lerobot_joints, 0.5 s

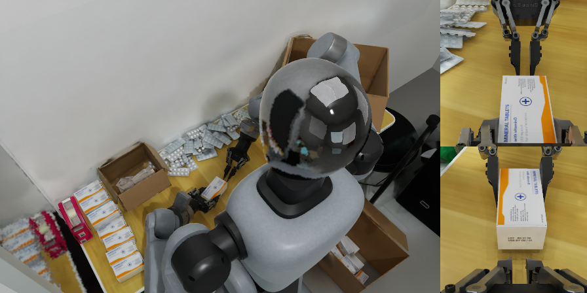R joints -156 -53 63 84 53 28 -37, 350 -105 25, -25 70 -67, 94 33 0, 13. L joints 83 -64 -13 -111 5 21 48, 326 -28 36, 28 -80 -53, -94 -33 0, 52. Camera -220 318 1216, 48 -33 -81, -57 -82 0
{"right_j1.pos": -155.7, "right_j2.pos": -52.7, "right_j3.pos": 63.1, "right_j4.pos": 84.3, "right_j5.pos": 53.0, "right_j6.pos": 28.4, "right_j7.pos": -36.8, "right_grip.pos": 13, "left_j1.pos": 83.1, "left_j2.pos": -63.9, "left_j3.pos": -12.6, "left_j4.pos": -110.9, "left_j5.pos": 4.7, "left_j6.pos": 21.2, "left_j7.pos": 47.6, "left_grip.pos": 51}

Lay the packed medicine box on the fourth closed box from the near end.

{"right_j1.pos": -155.8, "right_j2.pos": -52.7, "right_j3.pos": 63.3, "right_j4.pos": 84.3, "right_j5.pos": 52.9, "right_j6.pos": 28.4, "right_j7.pos": -36.8, "right_grip.pos": 12, "left_j1.pos": 83.2, "left_j2.pos": -64.3, "left_j3.pos": -12.4, "left_j4.pos": -109.9, "left_j5.pos": 5.0, "left_j6.pos": 20.4, "left_j7.pos": 47.4, "left_grip.pos": 47}
